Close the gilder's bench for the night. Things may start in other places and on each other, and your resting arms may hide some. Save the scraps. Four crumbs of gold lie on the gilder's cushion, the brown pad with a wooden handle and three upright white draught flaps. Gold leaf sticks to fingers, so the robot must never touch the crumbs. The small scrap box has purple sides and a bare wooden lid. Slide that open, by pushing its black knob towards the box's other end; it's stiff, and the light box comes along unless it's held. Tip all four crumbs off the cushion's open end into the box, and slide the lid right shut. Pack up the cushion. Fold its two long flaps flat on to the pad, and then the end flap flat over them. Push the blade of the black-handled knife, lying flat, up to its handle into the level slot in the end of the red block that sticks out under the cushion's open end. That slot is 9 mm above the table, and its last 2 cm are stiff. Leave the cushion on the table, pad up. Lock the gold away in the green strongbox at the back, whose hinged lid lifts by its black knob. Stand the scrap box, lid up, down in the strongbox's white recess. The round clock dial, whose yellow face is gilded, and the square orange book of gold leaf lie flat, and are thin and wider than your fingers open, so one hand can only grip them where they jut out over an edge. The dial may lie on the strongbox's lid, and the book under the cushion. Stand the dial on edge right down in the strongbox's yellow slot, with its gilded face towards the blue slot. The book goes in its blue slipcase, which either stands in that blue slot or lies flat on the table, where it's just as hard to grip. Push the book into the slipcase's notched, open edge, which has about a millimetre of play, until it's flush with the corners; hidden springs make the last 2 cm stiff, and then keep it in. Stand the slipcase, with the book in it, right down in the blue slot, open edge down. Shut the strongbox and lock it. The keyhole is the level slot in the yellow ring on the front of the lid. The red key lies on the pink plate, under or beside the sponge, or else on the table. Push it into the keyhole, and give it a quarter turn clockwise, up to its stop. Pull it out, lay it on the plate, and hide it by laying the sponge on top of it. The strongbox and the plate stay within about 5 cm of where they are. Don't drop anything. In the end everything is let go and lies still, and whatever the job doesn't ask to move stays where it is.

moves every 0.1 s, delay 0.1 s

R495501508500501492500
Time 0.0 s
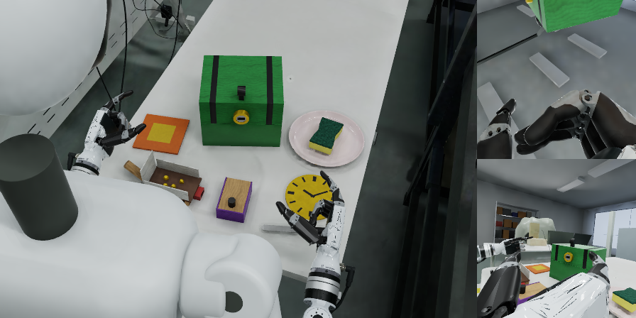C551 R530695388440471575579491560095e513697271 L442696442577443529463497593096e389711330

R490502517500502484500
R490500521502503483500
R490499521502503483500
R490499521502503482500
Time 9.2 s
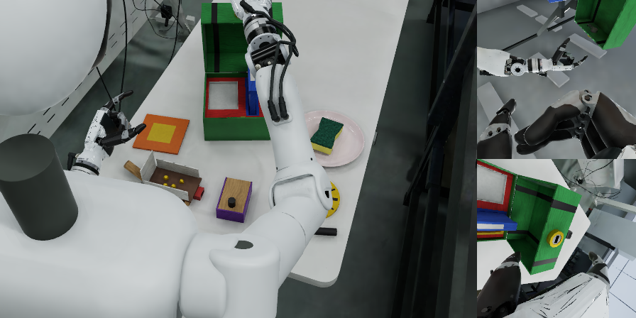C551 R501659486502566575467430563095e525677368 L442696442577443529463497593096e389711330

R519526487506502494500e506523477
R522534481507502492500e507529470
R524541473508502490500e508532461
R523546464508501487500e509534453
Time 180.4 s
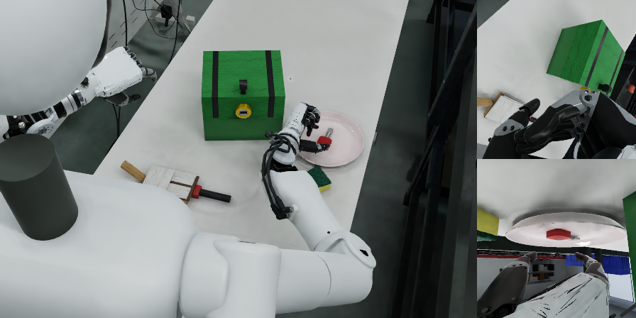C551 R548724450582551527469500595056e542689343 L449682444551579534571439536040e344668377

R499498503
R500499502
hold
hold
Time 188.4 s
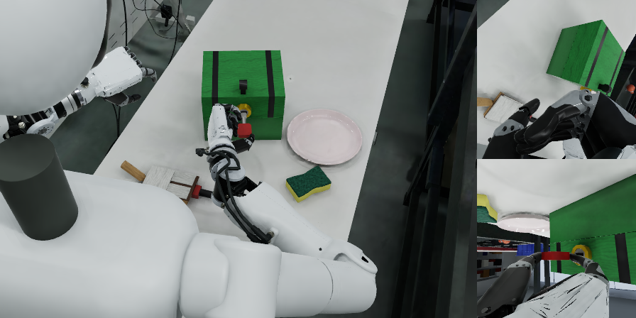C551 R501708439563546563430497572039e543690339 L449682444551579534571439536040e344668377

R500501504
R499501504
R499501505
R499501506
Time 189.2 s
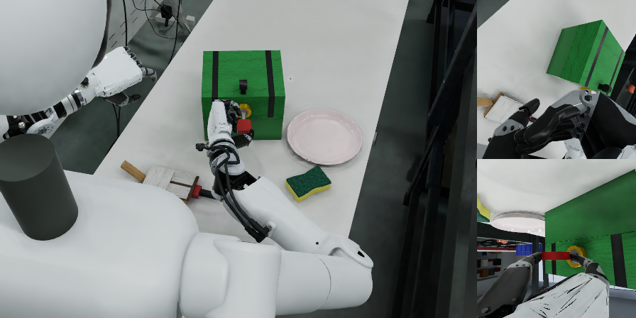C551 R501708442563546563430497571039e541690341 L449682444551579534571439536040e344668377

R500500505
R500500502
R500500500
hold
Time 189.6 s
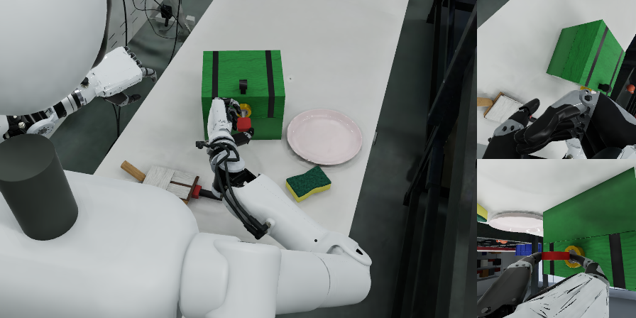C551 R501708444563546563430497571039e541690342 L449682444551579534571439536041e344668377

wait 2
R500500500500500508490
R501500499500500516490
R501501498500500518490
R501501498500500517490
R502502498500500518490
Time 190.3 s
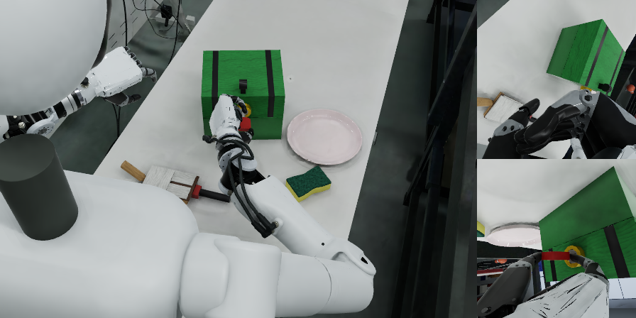C551 R501708444551559563432482572039e542691339 L449682444551579534571439536041e344668377

R502502498499500518490
R502502498499500517490
R502502498500500518490
R502503498500500518490
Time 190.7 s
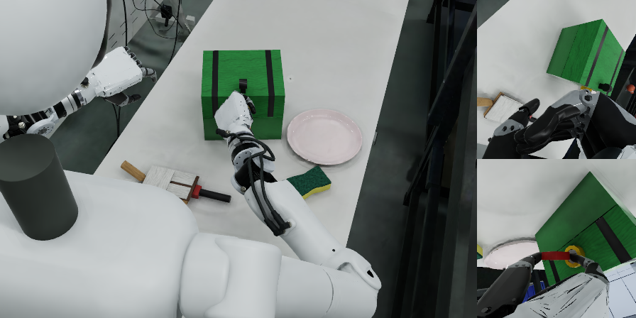C551 R501708444533571563439465571039e543692334 L449682444551579534571439536041e344668377

R502503498499501518490
R502503499499501518490
R503503499499500518490
R503503499499500518490
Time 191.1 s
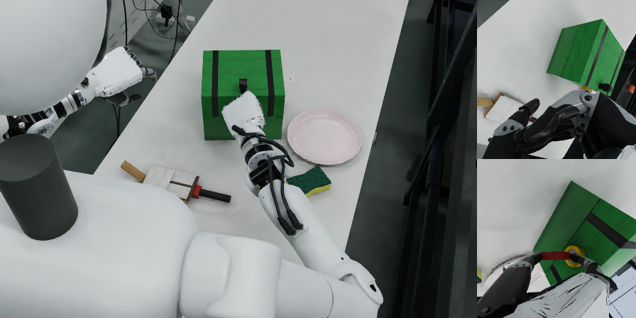C551 R501708444512577562451450572039e543693330 L449682444551579534571439536041e344668377

R503504499499501517490
R503504499499501517490
R503504499499501518490
R503504499499501518490
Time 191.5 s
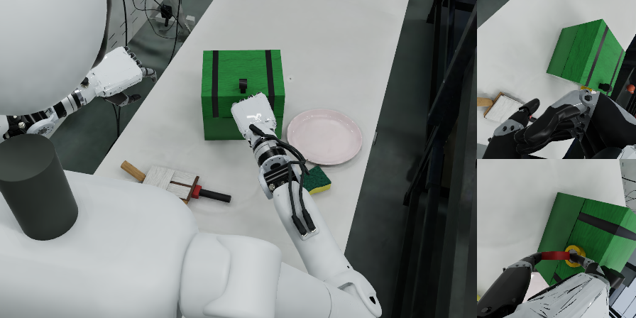C551 R501708444491578562466439572039e542695327 L449682444551579534571439536041e344668377

R503504499499501518490
R503504499499501518490
R503505500499501518490
R503505500499501518490
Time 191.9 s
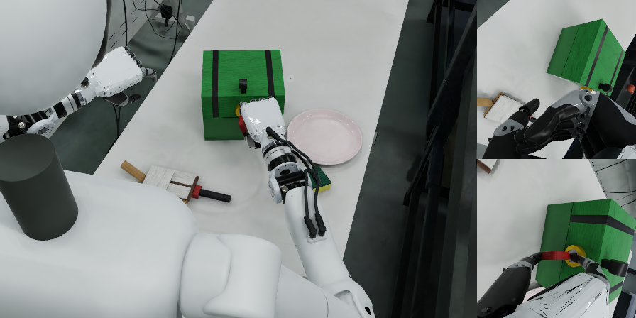C551 R501708443470573561483433572039e540697324 L449682444551579534571439536041e344668377

R503505499499501518490
R503504499499501515490
R503505500499501513490
R503504500499501512490
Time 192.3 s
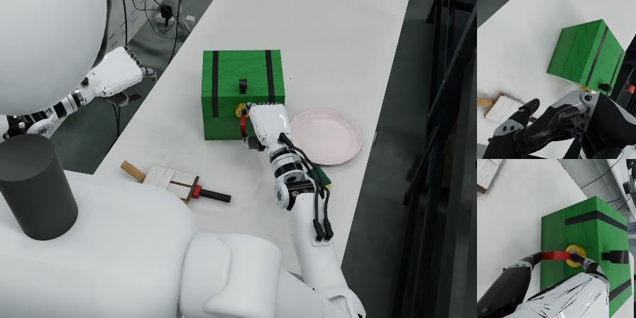C551 R502708443453564560500431573039e537699323 L449682444551579534571439536041e344668377

R503504500499501511490
R503504500499501511490
R503504500499501511490
R503504500499501506490
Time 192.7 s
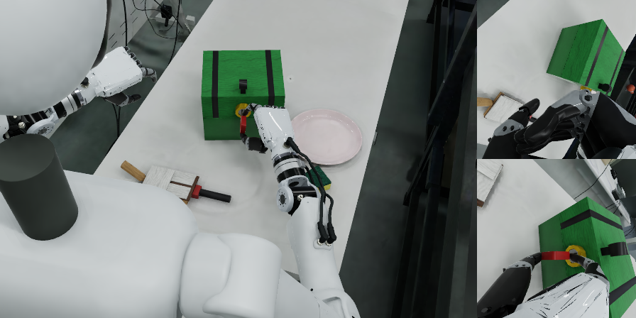C551 R502708443443556560511432573039e534700323 L449682444551579534571439536041e344668377

R502503500
R502503500e495503499
R502503500e495503499
R502503500
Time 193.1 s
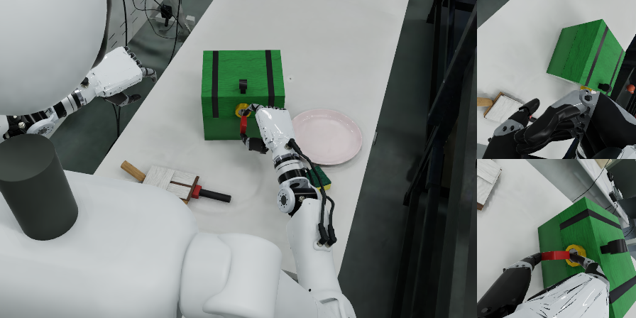C551 R502708443441554560513433573039e533701323 L449682444551579534571439536041e344668377

R502503500
R502503500
R502503500
R502503498499501496490
R502503495499501491490
R502503490499500493490
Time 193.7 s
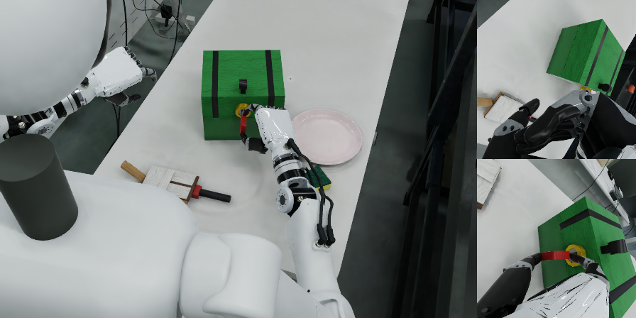C551 R502708443443556560511433573039e533701322 L449682444551579534571439536041e344668377

R503502487
R503503485
R502503484
R502502478499501498490
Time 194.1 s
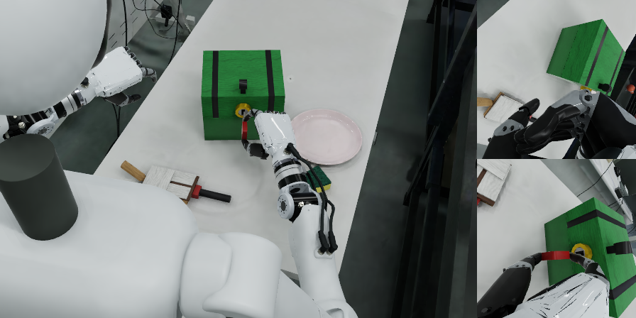C551 R502709439446559560508433573039e535701319 L449682444551579534571439536041e344668377

R504501473499501496490
R508504478498501492490
R511505486497502489490
R514502492497502486490
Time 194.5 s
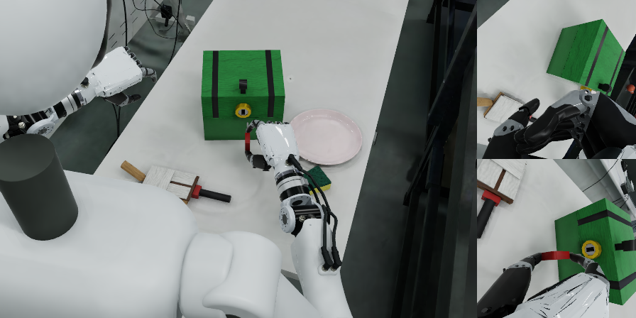C551 R505709431452564560505433574039e538700310 L449682444551579534571439536041e344668377

R515500494497502485490
R517500496497503484490
R517500496497503484490
R515500495497503484490
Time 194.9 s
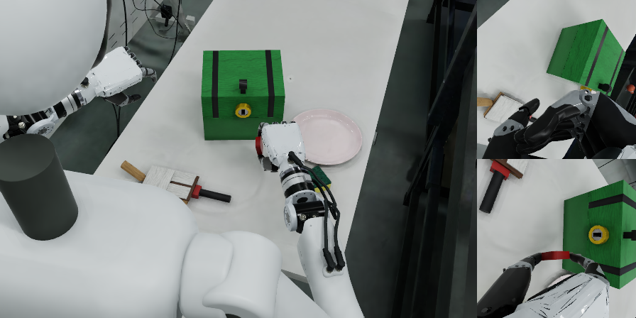C551 R511710429470575559494437577039e542697308 L449682444551579534571439536041e344668377

R515500495497503484490
R515499496496503484490
R515499497496503484490
R514498498497502484490
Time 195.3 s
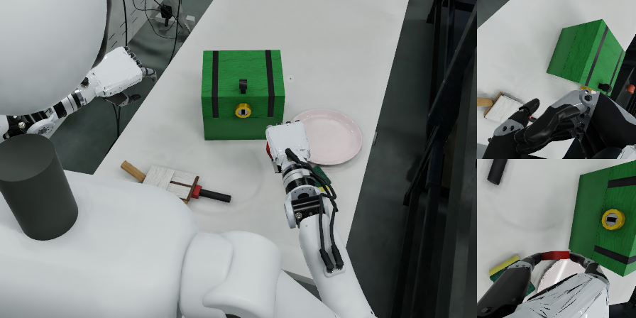C551 R518710427491583555485444581039e546694308 L449682444551579534571439536041e344668377

R515499499497502484490
R515499500498503485490
R514499501498503486490e502498506
R513500502497502486490
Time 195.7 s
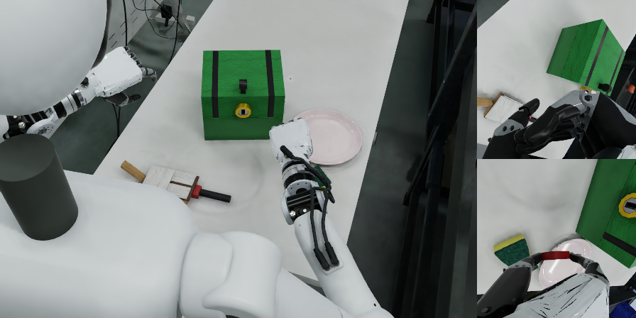C551 R524711426512585552477452585039e549691310 L449682444551579534571439536041e344668377

R512500504497502486490
R514500506497503485490
R516501508497503484490
R517503511497503483490
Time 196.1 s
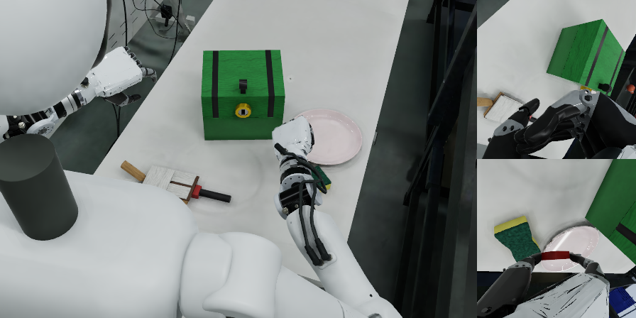C551 R530712428532582546471462588039e550690314 L449682444551579534571439536041e344668377

R518503513497504482490
R517504516497504482490
R516504519497503483490
R515505522497503484490
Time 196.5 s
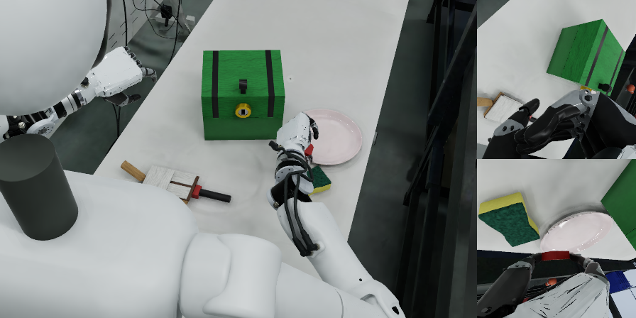C551 R537715433555573540467475591039e549690322 L449682444551579534571439536041e344668377

R515505524497504485490
R513505524497504485490
R513505524498503485490
R512506523498503486490
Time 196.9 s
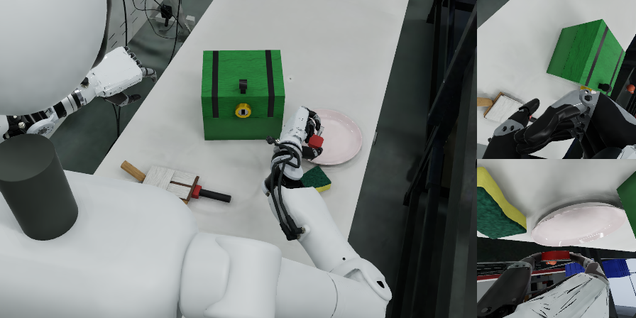C551 R544719441573560534467488594039e545691332 L449682444551579534571439536041e344668377

R511507521498503487490
R507509518498502491490
R504510514499501495490
R503508511499501496490
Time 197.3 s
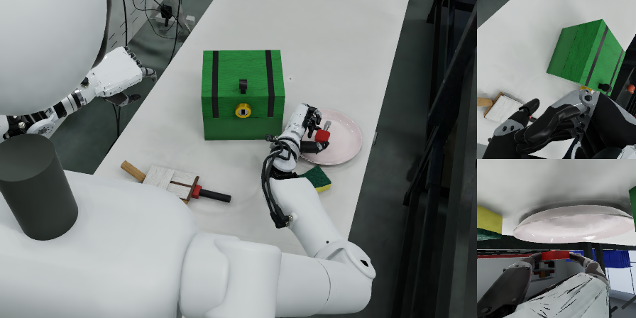C551 R548723449583548530468496595039e541691340 L449682444551579534571439536041e344668377

R502505507
R500504505
R500506504
R500507503
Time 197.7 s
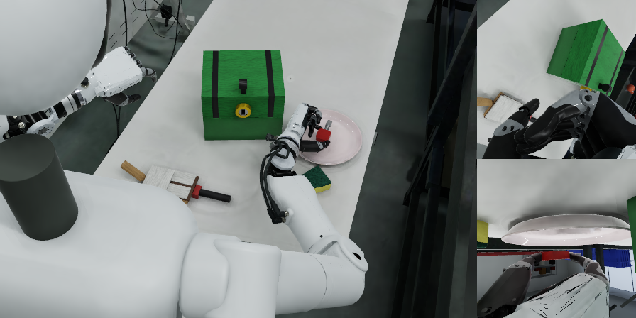C551 R549726451584546529469497595039e539691343 L449682444551579534571439536041e344668377

R500506503
R500505503
R499505503
R499505503
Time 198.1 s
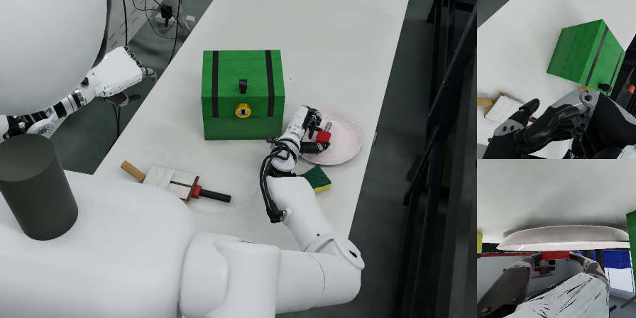C551 R550728452584546529469497595039e537691344 L449682444551579534571439536041e344668377

R499503501
hold
hold
hold
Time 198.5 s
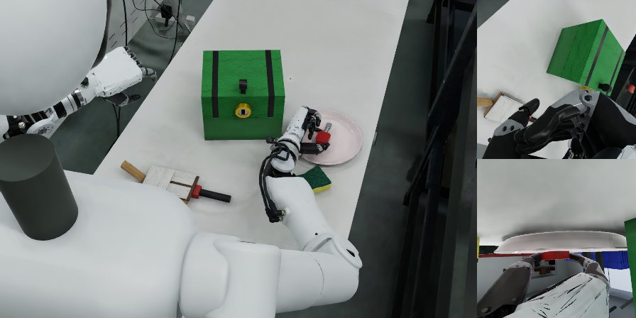C551 R550729453584546529469497595039e536692344 L449682444551579534571439536041e344668377

R499502500500501498490
R499505500499501497490
R499508500498501497490
R500504501
R499503501
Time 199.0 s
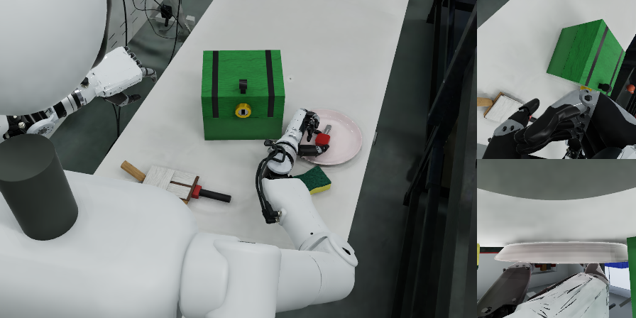C551 R550731453586543527470500595039e535692345 L449682444551579534571439536041e344668377

R500504501
R500503500
hold
hold
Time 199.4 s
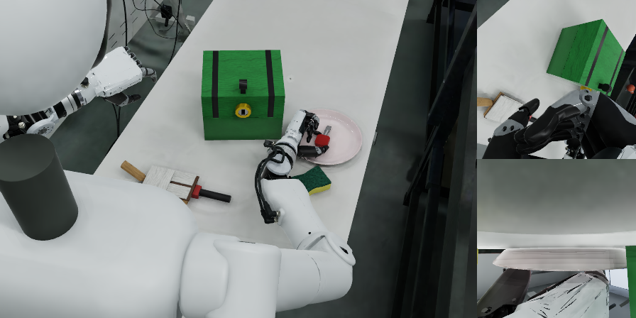C551 R550732453586543527470499596039e534692345 L449682444551579534571439536041e344668377

hold
R500501500500500500518
R500501500500500500518
R500500500500500500513
R500500500500500500505
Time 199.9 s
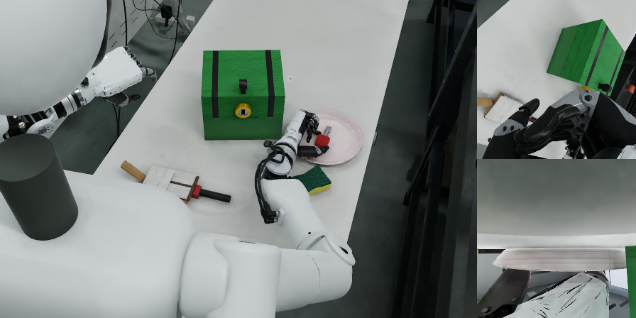C551 R550732453586543527470499596043e534692345 L449682444551579534571439536041e344668377

hold
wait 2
R497483494499499501500
R495466488499498503500
R495472477499497506500
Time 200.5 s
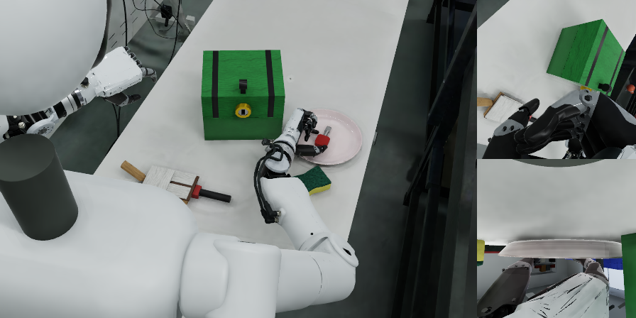C551 R548728452585545527469500595044e537692343 L449682444551579534571439536041e344668377

R494489468497496507500
R493499463495495507500
R493499463496496507500
R492499463496496507500
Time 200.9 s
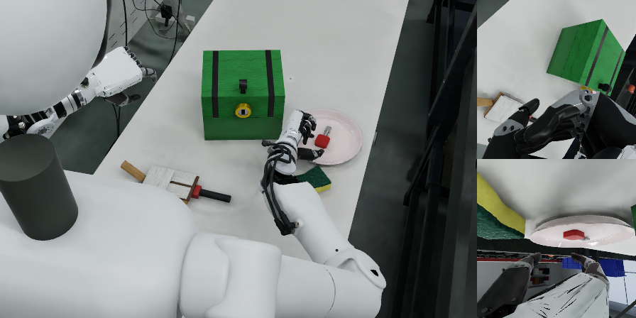C551 R543722440578555531463500593044e545690334 L449682444551579534571439536041e344668377

R492500466496496507500
R497500477497497504500
R498500480498498504500
R496499481498498504500
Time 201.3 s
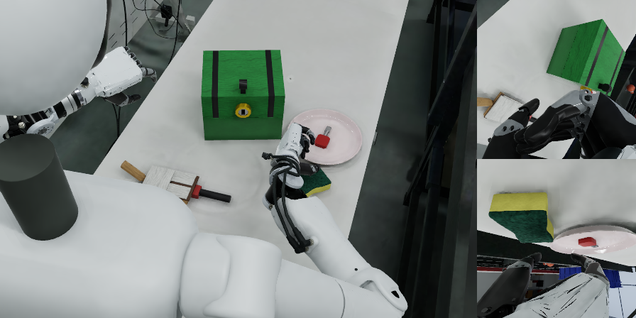C551 R540722430571562532459500591044e551688325 L449682444551579534571439536041e344668377

R496500482498498503500
R498500486498498503500
R499500488498499503500
R499499490
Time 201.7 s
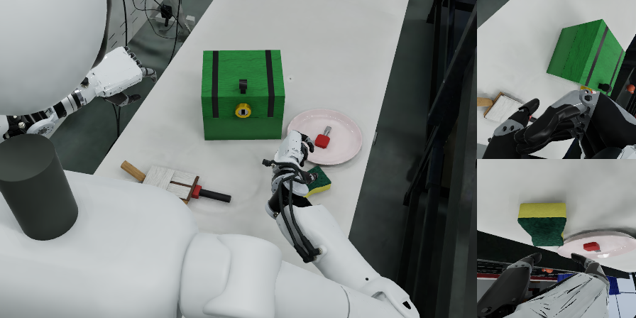C551 R538721423566568533456500590044e554686319 L449682444551579534571439536041e344668377

R499500492499499501500
R499500493
R499499493500499502500
R499499493
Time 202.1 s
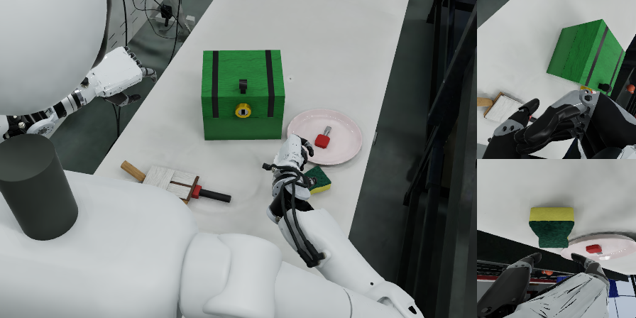C551 R537721420564569533454500589044e555685317 L449682444551579534571439536041e344668377

R500499494499500501500
R500500497
hold
hold
